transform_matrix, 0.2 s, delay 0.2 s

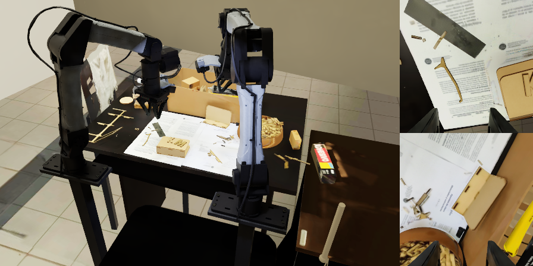R 367 -86 188, 8 22 -97, 89 43 17, 35. L 253 119 103, -2 1 -100, -22 -97 -1, 38. Camera -636 -347 712, 78 26 -57, 32 -95 0
right matrix: -0.458 0.885 0.082 0.367 0.874 0.432 0.222 -0.086 0.161 0.174 -0.971 0.188; gripper: 0.035
left matrix: 0.974 -0.223 -0.023 0.253 -0.223 -0.975 0.010 0.119 -0.024 -0.005 -1.000 0.103; gripper: 0.038

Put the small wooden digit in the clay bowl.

right matrix: -0.596 0.791 0.140 0.306 0.801 0.575 0.164 -0.091 0.049 0.210 -0.977 0.200; gripper: 0.031
left matrix: 0.971 -0.237 -0.011 0.269 -0.237 -0.971 0.004 0.172 -0.012 -0.001 -1.000 0.108; gripper: 0.037
